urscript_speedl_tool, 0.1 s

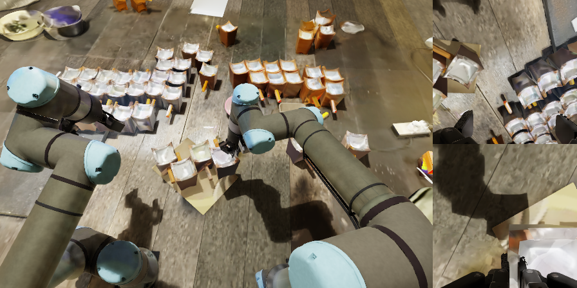R 74 811 493, -5 100 -2, -95 -5 -31, 11. L -323 594 489, 5 87 49, -84 -23 49, 87. Camera 1009, 1 83 55, 100 -1 0

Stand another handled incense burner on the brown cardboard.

speedl(in_tool([0.000, 0.000, 0.011, 0.00, 0.00, 0.00]), a=5) # right
rq_move(255) # right
speedl(in_tool([0.000, 0.000, 0.000, 0.00, 0.00, 0.00]), a=5) # left
rq_move(0) # left
